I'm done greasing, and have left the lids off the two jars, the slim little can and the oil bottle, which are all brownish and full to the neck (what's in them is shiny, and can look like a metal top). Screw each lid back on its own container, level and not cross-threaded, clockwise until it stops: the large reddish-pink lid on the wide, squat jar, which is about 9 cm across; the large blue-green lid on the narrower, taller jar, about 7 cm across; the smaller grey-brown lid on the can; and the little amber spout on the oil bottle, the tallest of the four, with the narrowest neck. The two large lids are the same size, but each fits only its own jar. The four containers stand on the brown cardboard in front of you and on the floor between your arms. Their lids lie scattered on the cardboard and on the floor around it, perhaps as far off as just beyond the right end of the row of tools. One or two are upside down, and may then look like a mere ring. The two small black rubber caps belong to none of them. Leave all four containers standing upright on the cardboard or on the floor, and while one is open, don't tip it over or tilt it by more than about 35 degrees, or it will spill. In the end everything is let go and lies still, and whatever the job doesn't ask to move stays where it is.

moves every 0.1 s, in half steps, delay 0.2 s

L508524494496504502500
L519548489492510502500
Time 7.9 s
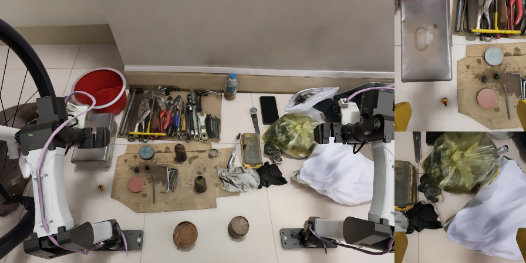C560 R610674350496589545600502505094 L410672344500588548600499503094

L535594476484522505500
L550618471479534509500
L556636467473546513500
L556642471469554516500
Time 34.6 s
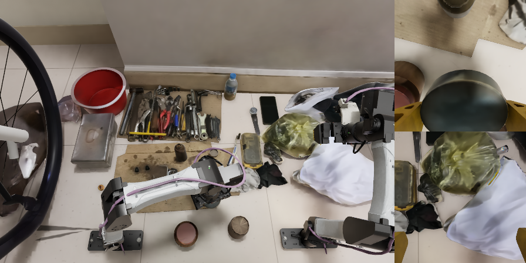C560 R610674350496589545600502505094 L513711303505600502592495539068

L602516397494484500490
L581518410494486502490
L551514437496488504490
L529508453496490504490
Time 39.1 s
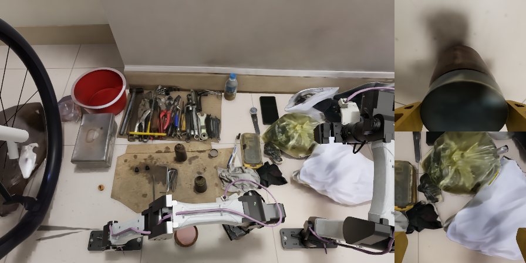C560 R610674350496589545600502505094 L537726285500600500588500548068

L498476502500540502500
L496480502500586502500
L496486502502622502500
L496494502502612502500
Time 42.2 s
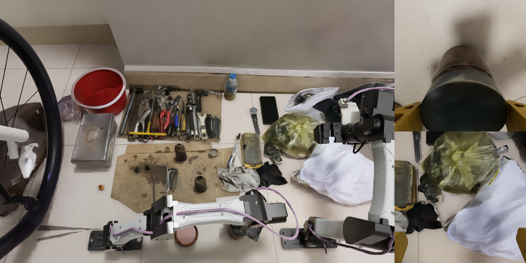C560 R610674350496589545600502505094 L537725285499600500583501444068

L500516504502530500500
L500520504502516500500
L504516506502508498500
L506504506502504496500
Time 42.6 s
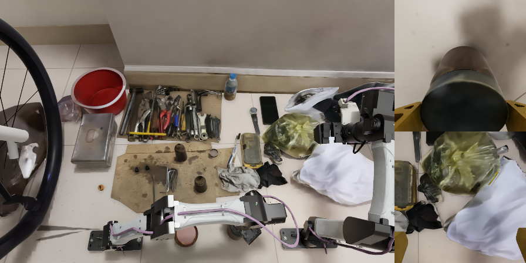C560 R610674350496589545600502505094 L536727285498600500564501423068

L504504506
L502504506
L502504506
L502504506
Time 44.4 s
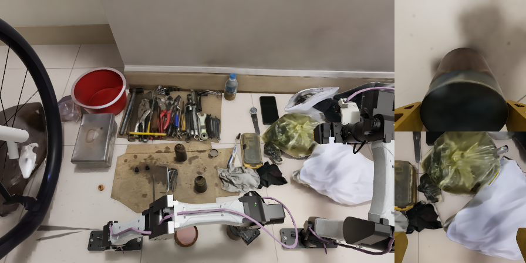C560 R610674350496589545600502505094 L536728285499600500561501421068

L498524504500626506500
L498524504500642506500
L498524506500650506500
L498522506500656506500
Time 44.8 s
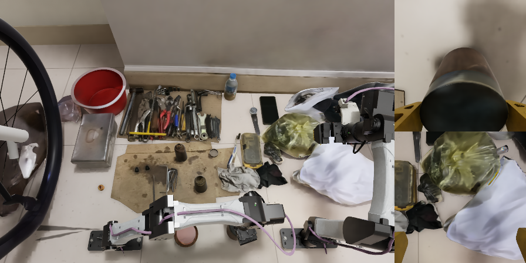C560 R610674350496589545600502505094 L536728285499600500523500403068

L498522506500658504500
L498522506500658504500
L498522506500658504500
L496522506500658506500
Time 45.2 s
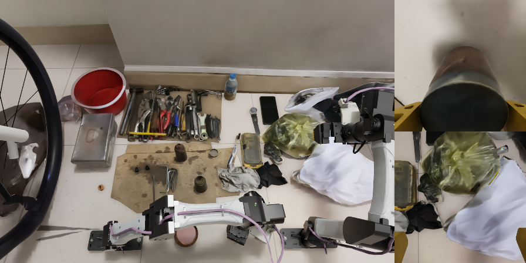C560 R610674350496589545600502505094 L536728286500600500452499412068

L496520504500616506500
L496520504500572506500
L500508502500538502500
L504496502500520498500
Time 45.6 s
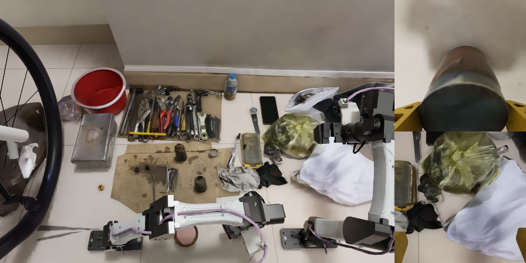C560 R610674350496589545600502505094 L537728287500600500410500457068

L502496502500510500516
L502498502500506500516
L502496502500502500510
L502496502
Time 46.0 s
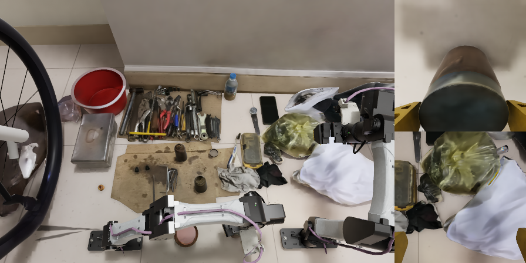C560 R610674350496589545600502505094 L537728287500600501404500472078

L502496500
L502496500
L502488500498454498500
L502482500498410498500
L502482500498372498500
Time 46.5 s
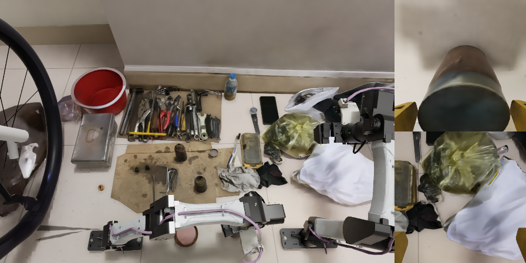C560 R610674350496589545600502505094 L537729287499600501404500471083

L500484500496352498500
L498490500496386500500
L498492500498426500500
L498494500498460500495
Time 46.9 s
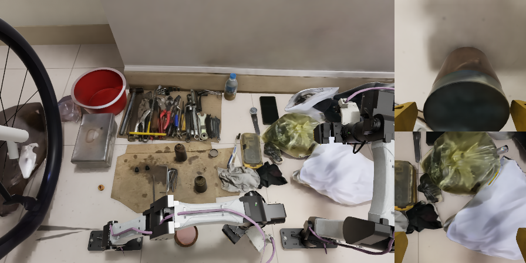C560 R610674350496589545600502505094 L537727287500600502431501427083

L500492500498476500495
L500492500498486500494
L500492500498490500494
L500494500498494498494
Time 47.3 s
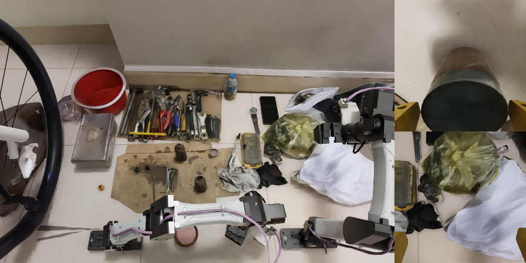C560 R610674350496589545600502505094 L537727287500600502448501414078

L500496500498496500494
L500496500498498498494
L500496500500500498494
L502496502500502498494
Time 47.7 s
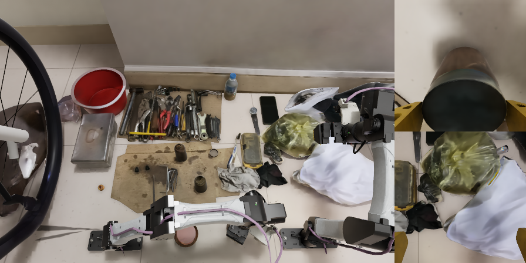C560 R610674350496589545600502505094 L536727287499600501452501412070

L502496502500502498495
L502496502500502498495
L500504502500502500507
L498512500500502504500
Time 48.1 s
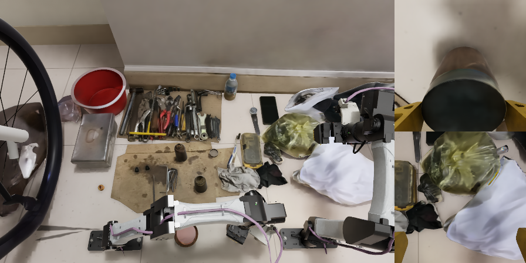C560 R610674350496589545600502505094 L536727287499600501452500412069

L496516500500508504500
L494520500500512506500
L494520500500554506500
L494520500500594506500
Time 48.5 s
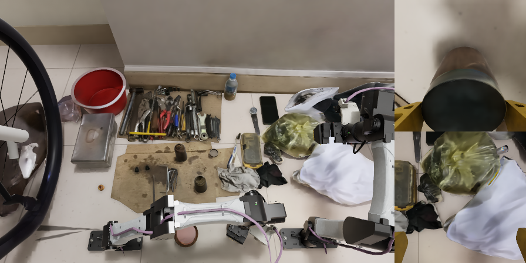C560 R610674350496589545600502505094 L536727287499600501452500413069

L496520500500626506500
L498520498498642504500
L498520494498610504500
L498520492498572504500
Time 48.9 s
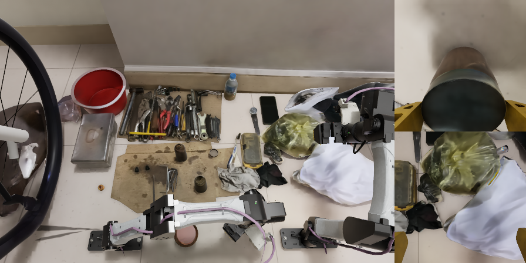C560 R610674350496589545600502505094 L536727288499600501422500438069

L503508490498540500500
L505496488498524498500
L505496488498514498515
L505498488498510498515
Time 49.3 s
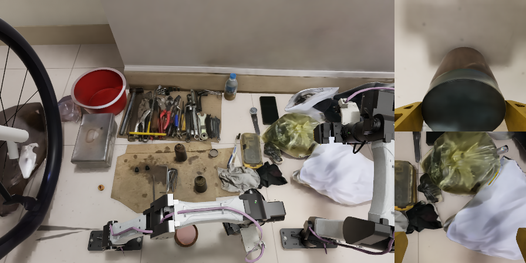C560 R610674350496589545600502505094 L536727288499600501406500467069

L505498488498508498509
L505498490498506498500
L503498490498506498500
L503498490498506498500
